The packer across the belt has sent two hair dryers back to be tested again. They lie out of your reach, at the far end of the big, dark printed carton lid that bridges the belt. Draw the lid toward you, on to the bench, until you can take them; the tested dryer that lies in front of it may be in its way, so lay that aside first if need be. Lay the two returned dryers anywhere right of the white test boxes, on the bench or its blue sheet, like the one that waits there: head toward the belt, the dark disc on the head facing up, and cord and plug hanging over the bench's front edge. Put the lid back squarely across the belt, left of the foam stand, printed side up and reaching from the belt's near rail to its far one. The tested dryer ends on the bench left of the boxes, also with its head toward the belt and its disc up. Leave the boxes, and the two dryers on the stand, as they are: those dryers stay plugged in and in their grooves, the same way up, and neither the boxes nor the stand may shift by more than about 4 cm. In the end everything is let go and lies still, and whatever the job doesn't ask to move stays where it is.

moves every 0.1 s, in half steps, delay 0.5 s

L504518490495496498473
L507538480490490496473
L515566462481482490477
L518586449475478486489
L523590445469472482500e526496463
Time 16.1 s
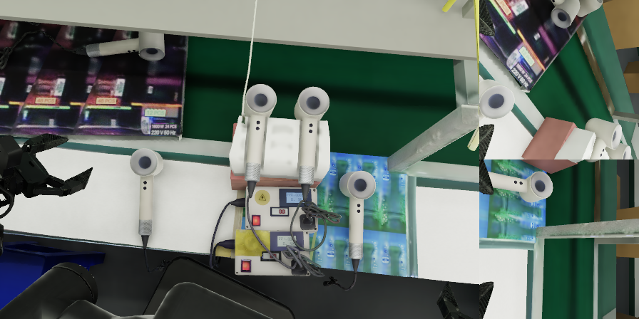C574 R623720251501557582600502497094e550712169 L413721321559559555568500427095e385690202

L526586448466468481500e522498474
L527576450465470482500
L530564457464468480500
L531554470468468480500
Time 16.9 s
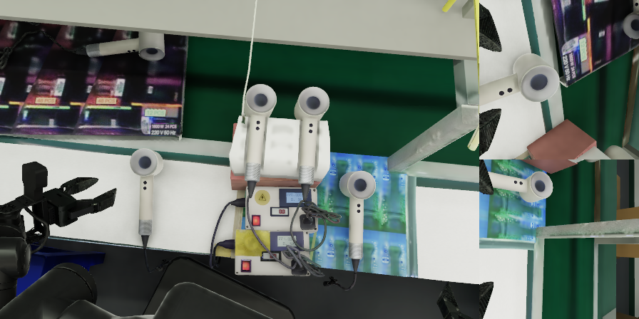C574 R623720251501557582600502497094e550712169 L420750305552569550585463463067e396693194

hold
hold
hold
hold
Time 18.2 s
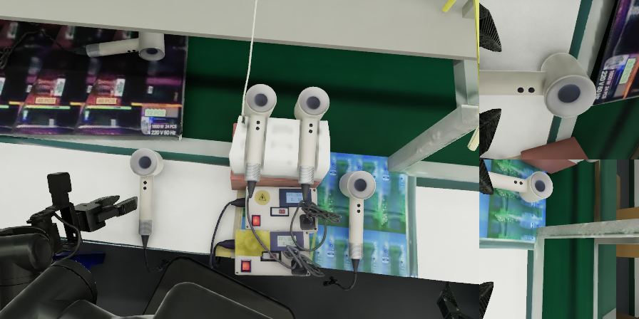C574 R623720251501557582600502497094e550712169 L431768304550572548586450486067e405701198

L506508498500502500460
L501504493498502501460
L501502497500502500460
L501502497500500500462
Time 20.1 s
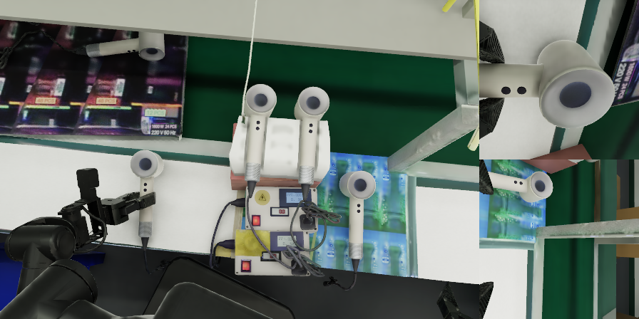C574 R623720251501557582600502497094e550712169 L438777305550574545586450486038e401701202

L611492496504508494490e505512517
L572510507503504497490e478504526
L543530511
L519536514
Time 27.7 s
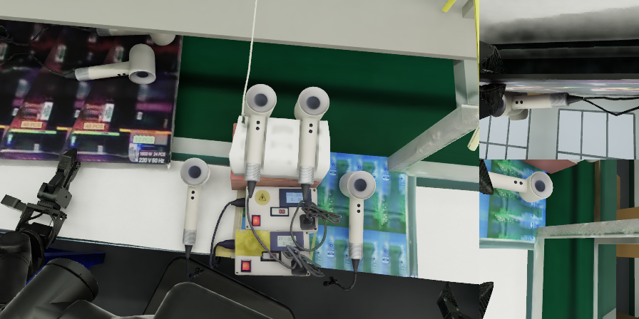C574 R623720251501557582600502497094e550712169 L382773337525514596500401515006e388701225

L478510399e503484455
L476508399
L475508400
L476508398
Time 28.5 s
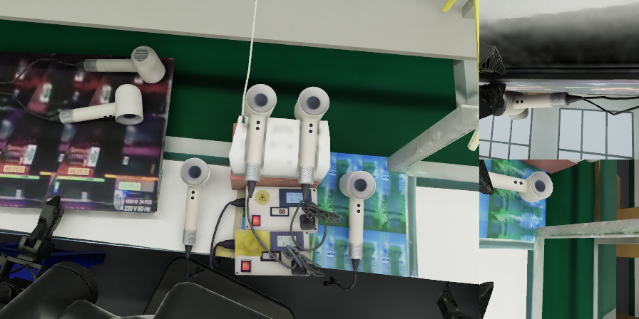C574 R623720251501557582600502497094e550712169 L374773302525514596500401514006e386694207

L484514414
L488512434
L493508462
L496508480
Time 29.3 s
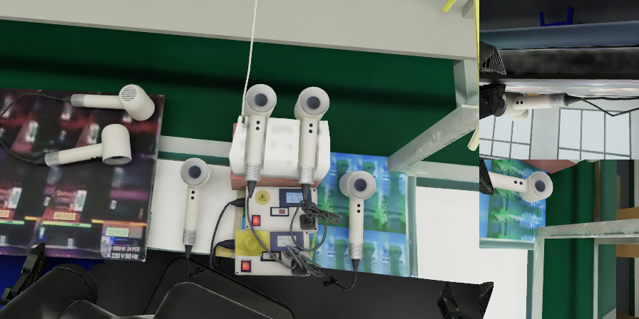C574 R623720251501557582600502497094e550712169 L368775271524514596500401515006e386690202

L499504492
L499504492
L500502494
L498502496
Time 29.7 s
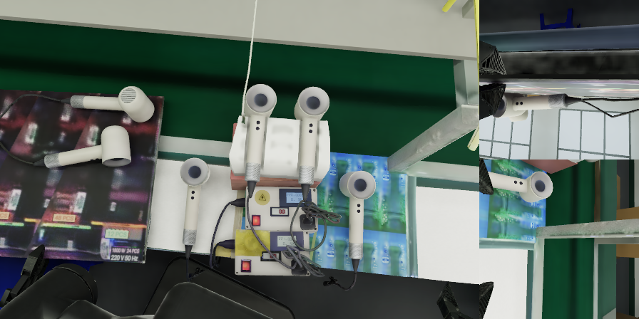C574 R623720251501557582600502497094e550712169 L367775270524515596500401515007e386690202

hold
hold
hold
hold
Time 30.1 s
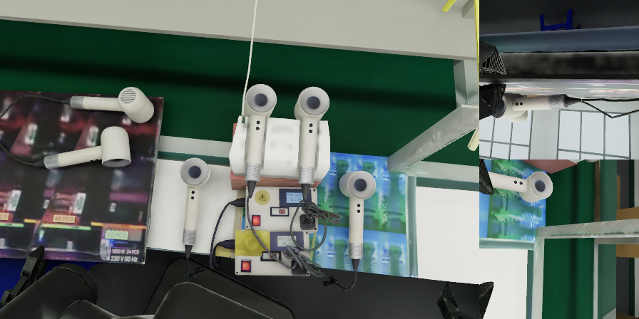C574 R623720251501557582600502497094e550712169 L367775269524515596500401515007e386690202

L500500500500500500525
L500500500500500500525
L500494504504500498520
L501492508504500498509
L501496508
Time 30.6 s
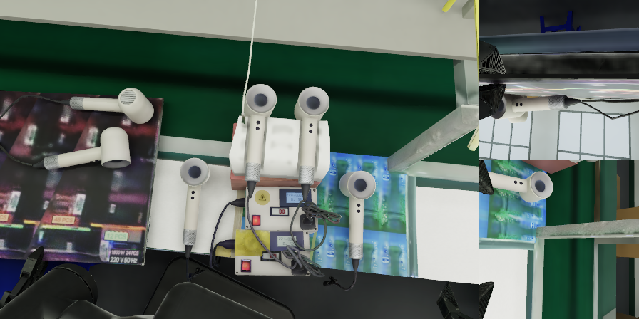C574 R623720251501557582600502497094e550712169 L367776269524516596501401516007e386690201

L500494506
L499496503
hold
L495496483
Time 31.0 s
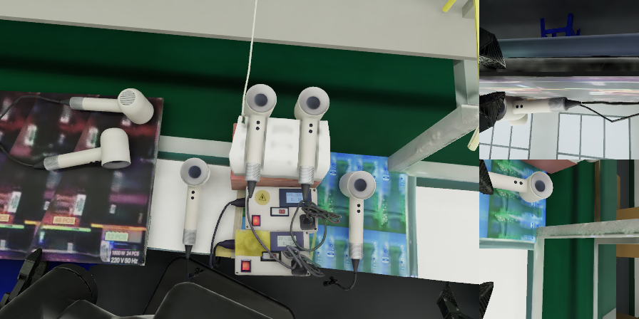C574 R623720251501557582600502497094e550712169 L367777267524517596501401517029e386690201

L492494464496500502500
L487494436488502503500
L485488420488502503500
L483466431485508506500
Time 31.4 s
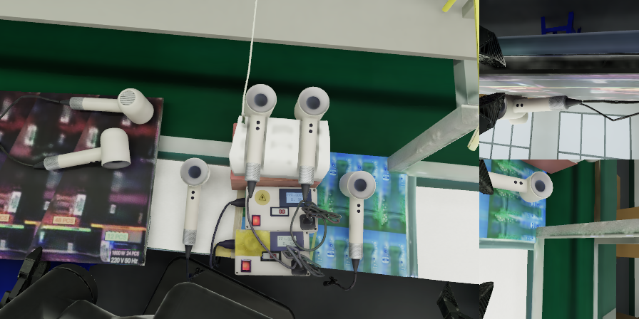C574 R623720251501557582600502497094e550712169 L367776268525516596500401517031e386690201

L487446451483512511500
L487416484483518518500
L493402503485524521500
L501410540494534528500
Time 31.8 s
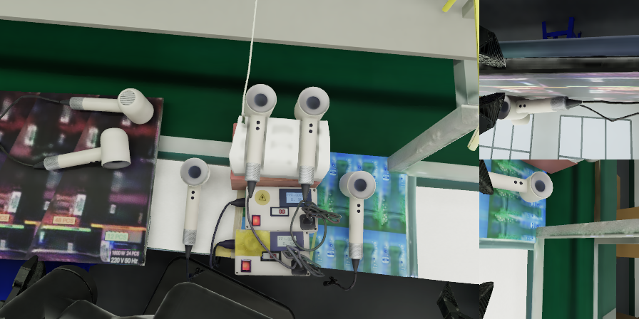C574 R623720251501557582600502497094e550712169 L365774260525520595501402520031e385686198

L510430567500542532500
L519452594507548534500e453448539
L522468603512550534500e453470554
L528480605512550534500
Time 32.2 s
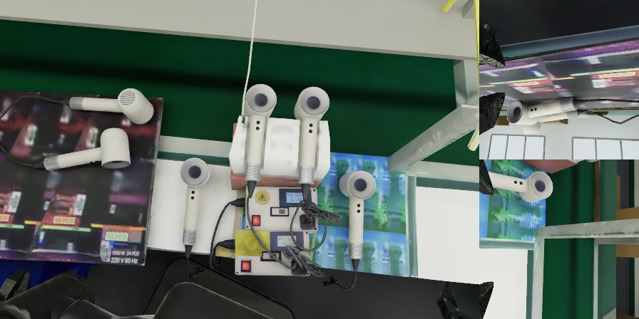C574 R623720251501557582600502497094e550712169 L363763254532533589513406531031e381669188

L525480609514550533500
L525478609514550533500
L523480605514550533500
L523484594514550533500
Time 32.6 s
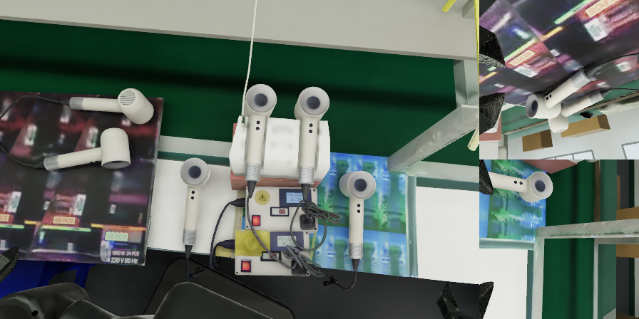C574 R623720251501557582600502497094e550712169 L366750271550543575546413518031e372654192

L521486589514550533500
L520490580514550533529
L518492577514550533529e483496576
L516496567512550534522e489496569
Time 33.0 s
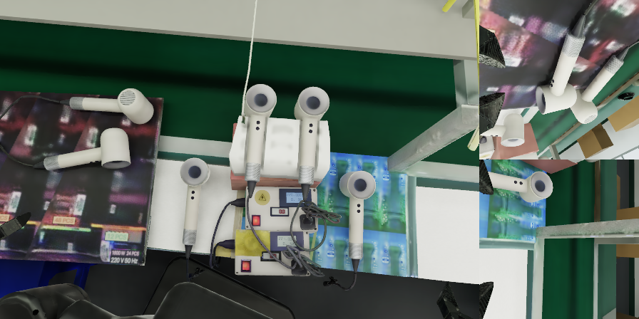C574 R623720251501557582600502497094e550712169 L370747289562549561566425494031e365652204

L516494565514548533508
L516498556515548533500
L514504546514550533500
L513506538511550532500
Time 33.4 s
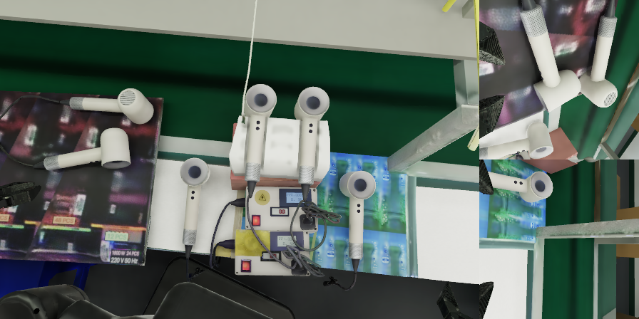C574 R623720251501557582600502497094e550712169 L374745306567561542574445461045e359650221

L514506535511550532500
L511508532514548533500
L513508531513548531500
L513508527511544528500
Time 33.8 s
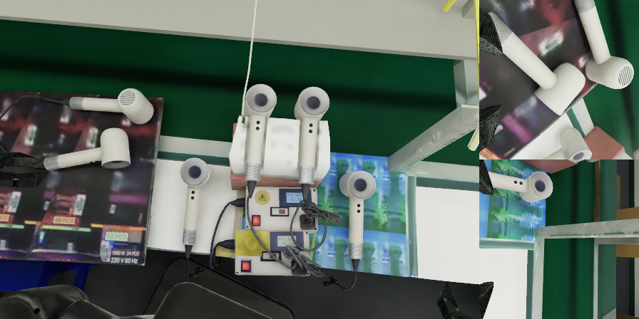C574 R623720251501557582600502497094e550712169 L376745318562574525566468431060e358648234

L515508526511542526500
L509506518508530520500
L510502513505520513500
L504502505502508506500
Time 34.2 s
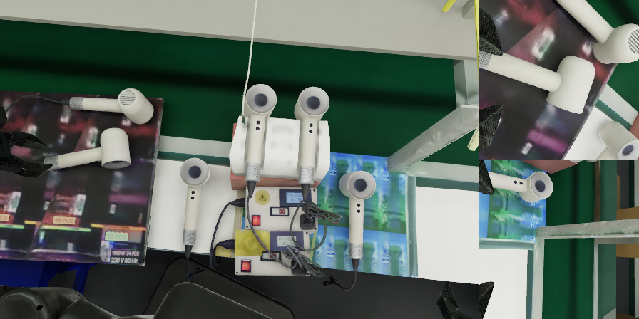C574 R623720251501557582600502497094e550712169 L378747325548587512542489410060e358646245

L505500502
hold
hold
L506520498
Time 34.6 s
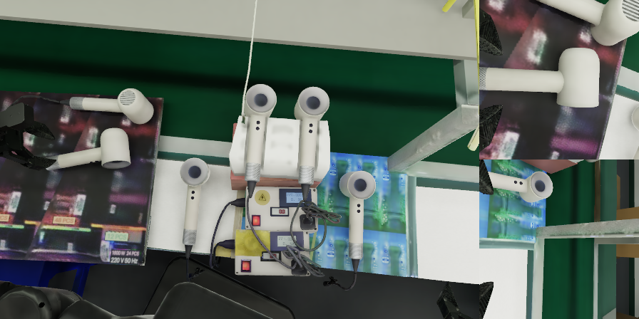C574 R623720251501557582600502497094e550712169 L380749330535593507519500402060e359645250

L508540499502502499500
L513568495501502497500
L516584496503500497500
L517582495
L518572497
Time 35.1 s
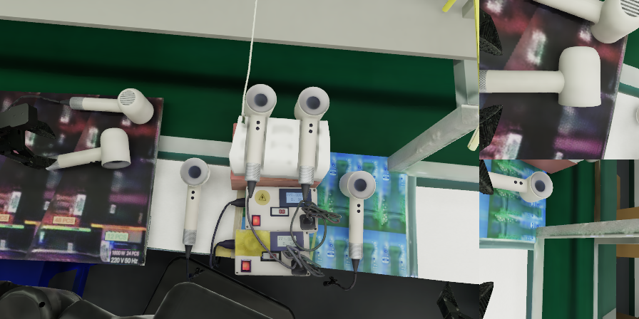C574 R623720251501557582600502497094e550712169 L380749330534594507516502401060e360645252

L517558500
L514548497
L504528494498502501460
L500510494498502501460
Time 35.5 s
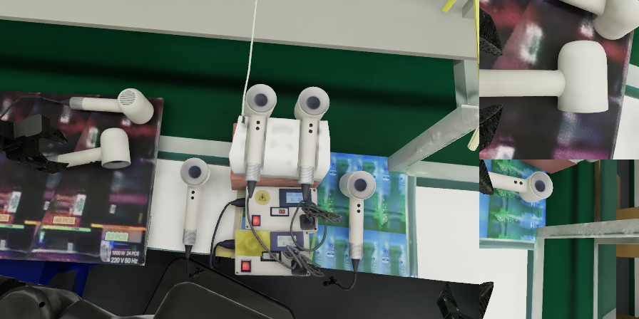C574 R623720251501557582600502497094e550712169 L383762331536593510516504401060e362647258

L495502498499500503460
L497502499500500500461
L497502499500500500460
L497502499500500500460
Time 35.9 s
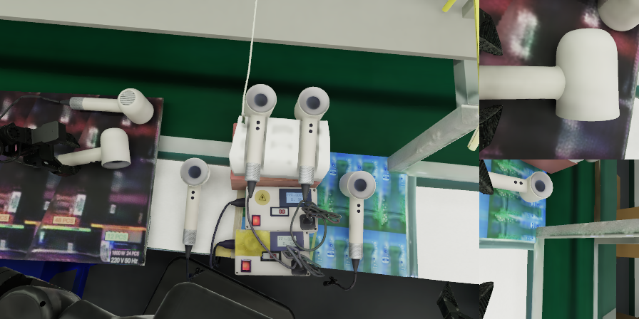C574 R623720251501557582600502497094e550712169 L387773331537593510516504401056e365649267

hold
hold
hold
hold
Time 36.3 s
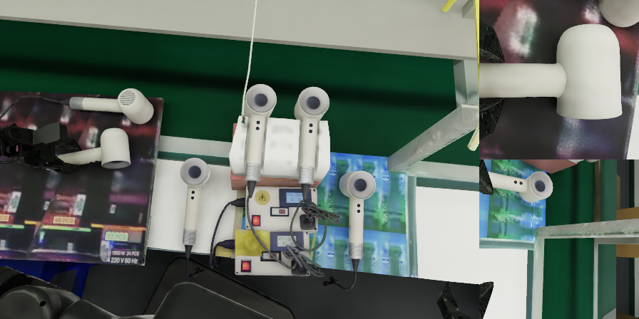C574 R623720251501557582600502497094e550712169 L387773331537593509515504401040e366649268

L499480498
L498460496
Re510490472 L503422497
Re513488462 L512396504
R500504494 L523384499503496492490
L534386488498496490490
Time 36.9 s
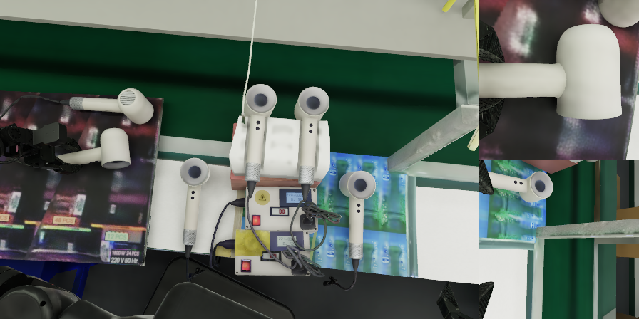C574 R623720251501557582600502497094e551712169 L387773331536593508515503401040e365649267

R490490513501494493473 L553390466492492486490
R481478523502486488473e514486466 L568392449488490481490
R464462538501474476477e525480460 L579398435487490477490
R454452547501466465489 L579402433485488478490
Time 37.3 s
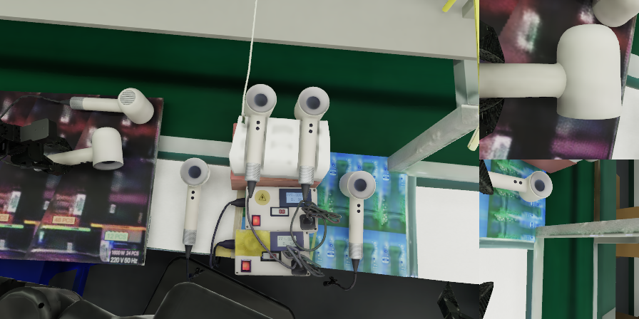C574 R624720251502558582600502497094e552711166 L386759327535593506516501401040e360646254

R441442561503460460500 L581404428482488477490
R438436566502458458500 L580404431483488479490e502500441
R433434559502456458500e554474484 L580406431483488479490e505506442
R429436555504454457500e557472487 L583404434484488476490
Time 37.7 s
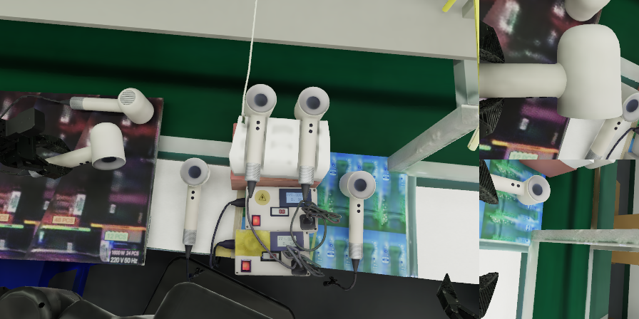C574 R621717255499557582600495504074e553710164 L396738317544590501523490403040e358643240

R426442545503454455500 L587408437485488478490
R423444538504454457500 L590412440485488480490
R419446529504454457500 L601420446485488480490
R417448523502454458500 L607426450485488480490
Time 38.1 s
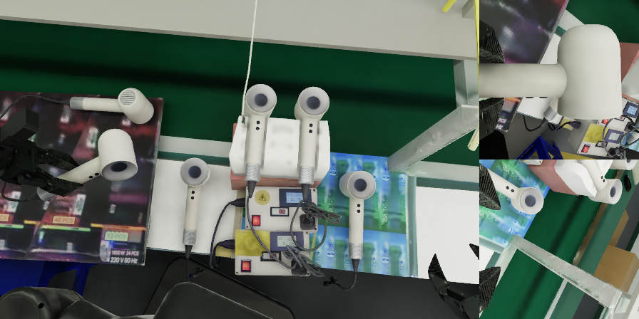C574 R609705266492557582589467531068e559707161 L412720302558581493530471409040e358641228

R412452518502454458500 L615434460487490479490
R412452516504454457500 L622440470488492481490
R409454511505454459500 L627452478489492483490
R408454507505454459500 L631462481489492483490
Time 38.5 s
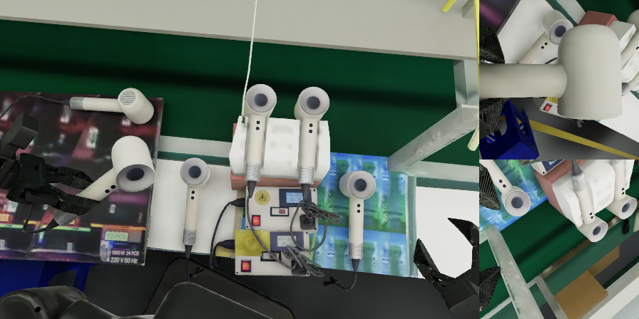C574 R594693275485559579559441555068e569702159 L431703288570570489534453418040e359643221

R404456502502454458500 L635474486487494484490
R403456501502452458500 L637480487486496486490
R402456499504452457500 L638484489486494486490
R404458498502452458500 L638484489485494484490
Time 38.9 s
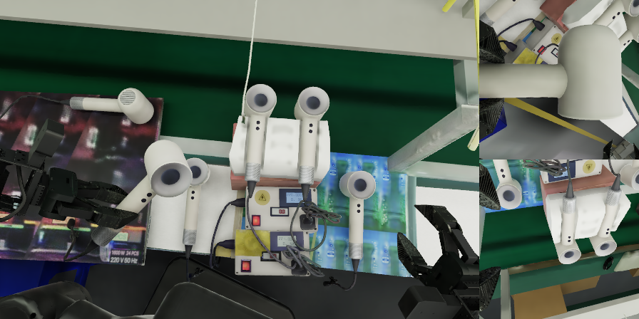C574 R578684278480564574518428567068e580695161 L455691280580559489534440427040e358646227

R403458496502452458500 L637484487486496486490
R408456496504454457500 L637484487486496486490
R414458496503456460500e537418602 L629484488486496486490
R418456499503460464500e520432613 L618488489487496488490
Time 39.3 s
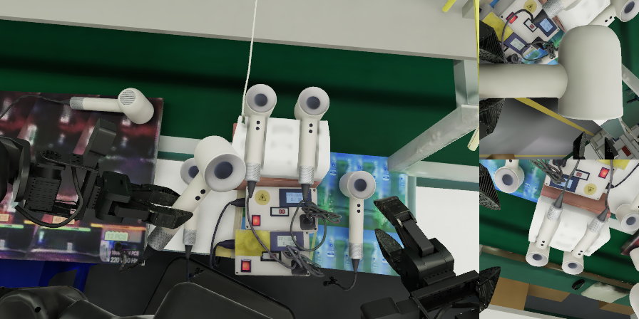C574 R560675278478569569473428564068e593684168 L483686279586550491533432435040e359642245

R437466500504470477500 L586490493492498490490
R450474499504478488500 L558492494493498494490
R472492496498488496500 L529494501
R483500494497494503500e506480498 L511492500
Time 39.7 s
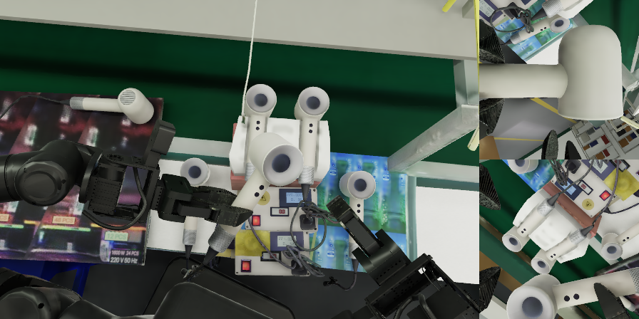C574 R542669277480575562434442548068e605667183 L511683279591541491529423443040e368643272

R491506493495498504500e507482486 L502494504
R495508493 L502492504
R493508492495498504500 L503492503
R493508492496498506500 L503492503
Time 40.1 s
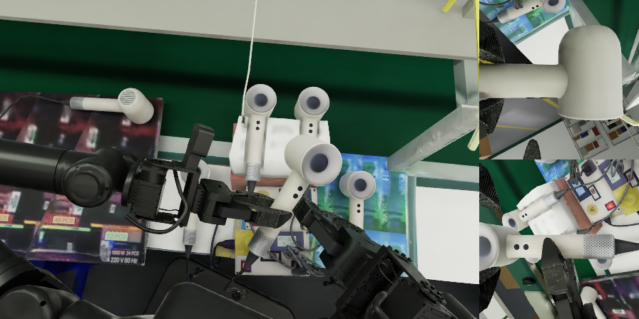C574 R533662278483577562417455533068e606659200 L526682277593536491527419448040e380646288

R494504496 L503494503
R497504497 L503494501
R497502497 L501496502
hold
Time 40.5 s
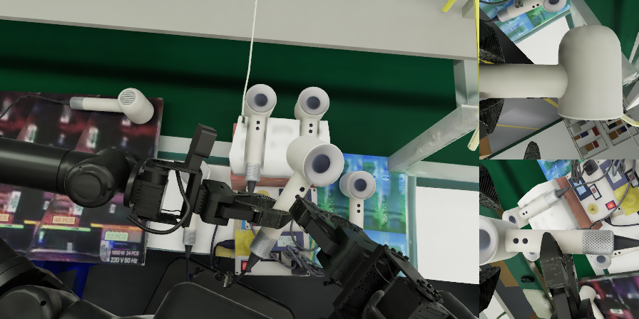C574 R532662278483577561416456532068e607657200 L527682277593536491527419448040e381646288

hold
hold
hold
R494514511
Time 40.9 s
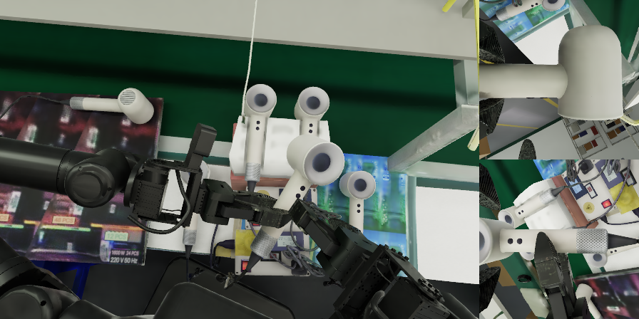C574 R531663277481578560417454532068e607657199 L527681277593536491526419448040e381646289

R489528520497500499500
R480546530493500499500e492502529
R475556538493500499500e490502534
R479556539
R480552536
R485544528
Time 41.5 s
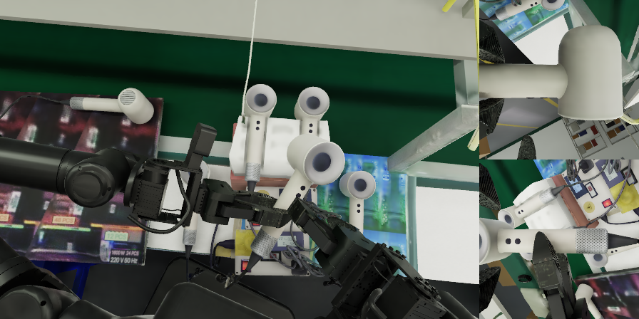C574 R531664279481578560417455532068e607657200 L527681277593536491526419448040e381646289

R487538522
R494522511499500498460e499498507
R497508503499500498460e502490504
R501498502500500500460
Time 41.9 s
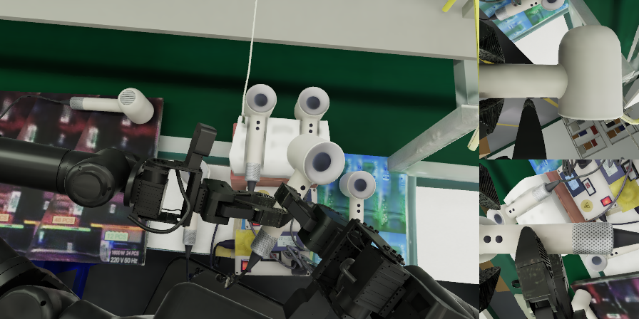C574 R527675286482579558417456534068e605659205 L527681277593536491526419448040e381646289

R501498502500500500460
R503498501500500500463
R501498502500500500463
R503500501500500500463
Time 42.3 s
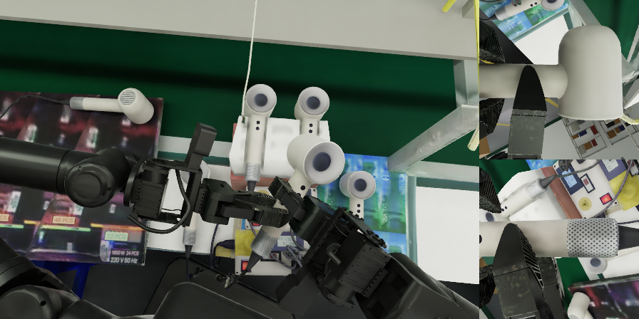C574 R525681290482580557417457534051e603662208 L527681277593536491526419448040e381646289

R501498502
R500500500
R500500500
hold
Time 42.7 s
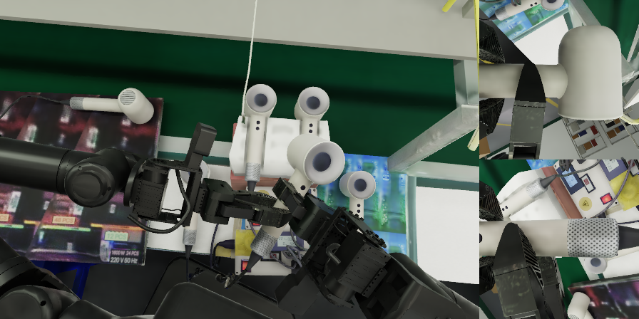C574 R525681290482580557417457534038e604661208 L527681277593535491526418448040e381646288

L499500498500500500528
L499500498500500500528
L499502498500500500525
L500506500501500502512
L500504500
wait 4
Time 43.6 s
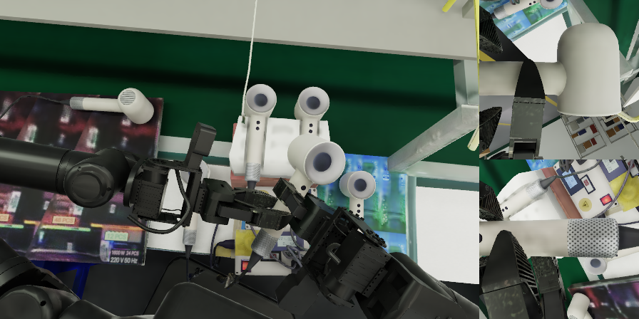C574 R525681290482580557417457534038e604661208 L527681277593535491526419448066e380646288

L481494501
L463488504
L429472512
L405462515
R519508499499498498490e511484478 L388480537510502504500
R538516498e516480461 L381502553520506511500
R578532496497500493490 L388528574526508517500
